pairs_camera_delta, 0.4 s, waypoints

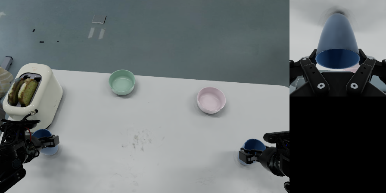R 374 183 841, -5 -3 100, -99 9 -5, 77. L -361 150 859, -6 -3 100, 99 -10 6, 77. Camera 911, 0 -51 -86

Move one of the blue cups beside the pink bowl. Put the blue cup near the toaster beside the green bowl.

R: position x=-1 y=-5 z=-6 rotation rx=-0.2 ry=+0.0 rz=+0.0 grip=-16 | L: position x=+4 y=-6 z=-9 rotation rx=-0.6 ry=+0.3 rz=+0.0 grip=-15
